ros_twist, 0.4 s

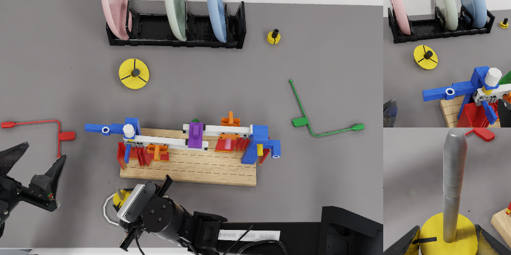R 170 123 92, 43 74 -52, 85 -52 -4, 39. L 197 235 294, 84 -38 -39, -35 -93 14, 71. Camera -5 9 853, 42 -4 -91, 0 -100 4

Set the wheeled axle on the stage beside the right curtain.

right_twist: {linear: {x: 0.007, y: -0.022, z: 0.029}, angular: {x: 0.01, y: 0.31, z: -0.16}}
right_gripper: {position: 0.000}
left_twist: {linear: {x: -0.004, y: -0.064, z: 0.093}, angular: {x: -0.27, y: 0.15, z: -0.06}}
left_gripper: {position: 0.054}
